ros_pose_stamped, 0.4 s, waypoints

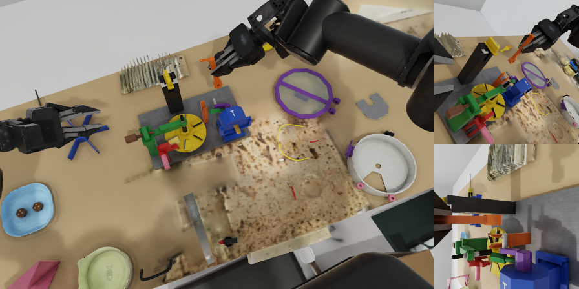R 580 -132 198, 4 79 -62, -100 5 -1, 10. L 541 182 230, 13 -84 -52, -78 24 -58, 25. Camera 167 39 822, 33 -14 -93, -38 -92 0
right_pose: {position: {x: 0.5803, y: -0.1323, z: 0.1980}, orientation: {x: -0.620, y: 0.650, z: 0.299, w: 0.320}}
right_gripper: {position: 0.0101}
left_pose: {position: {x: 0.5410, y: 0.1820, z: 0.2304}, orientation: {x: 0.408, y: -0.771, z: 0.461, w: 0.161}}
left_gripper: {position: 0.0247}

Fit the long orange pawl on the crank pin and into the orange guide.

right_pose: {position: {x: 0.5808, y: -0.1183, z: 0.1701}, orientation: {x: -0.610, y: 0.636, z: 0.327, w: 0.343}}
right_gripper: {position: 0.0000}
left_pose: {position: {x: 0.5411, y: 0.1821, z: 0.2305}, orientation: {x: 0.408, y: -0.771, z: 0.461, w: 0.161}}
left_gripper: {position: 0.0252}
